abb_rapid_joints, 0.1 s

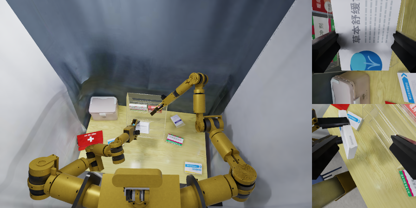R joints -25 89 101 -58 28 121 -19, 487 -57 372, -12 56 -82, 66 -57 -49, 73. L joints 42 103 -25 -106 -3 119 13, 422 61 267, 60 -22 -77, -78 2 -62, 68. Camera -111 -49 1466, 52 -1 -86, 1 -100 2
T_ROB_R: MoveAbsJ [-25.0,89.3,101.4,-58.2,28.0,121.2,-19.3], vmax, fine, tool0;
T_ROB_R: g_MoveTo 72.5;
T_ROB_L: MoveAbsJ [42.3,103.3,-25.5,-105.8,-3.3,119.3,12.6], vmax, fine, tool0;
T_ROB_L: g_MoveTo 67.7;

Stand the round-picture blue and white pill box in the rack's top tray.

T_ROB_R: MoveAbsJ [-33.9,86.8,110.5,-53.7,37.5,119.4,-26.9], vmax, fine, tool0;
T_ROB_R: g_MoveTo 61.7;
T_ROB_L: MoveAbsJ [42.1,103.2,-25.1,-105.8,-2.9,119.2,12.0], vmax, fine, tool0;
T_ROB_L: g_MoveTo 62.0;
